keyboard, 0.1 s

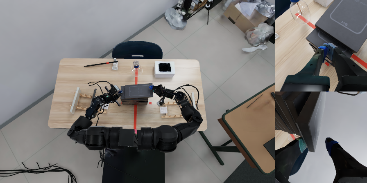R 78 1007 373, -90 23 37, -26 -97 -2, 36. L -120 1037 357, 65 56 51, 62 1 -79, 0. Camera 1210, -1 94 33, 100 1 0

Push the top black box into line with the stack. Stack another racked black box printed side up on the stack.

R> f9 z13
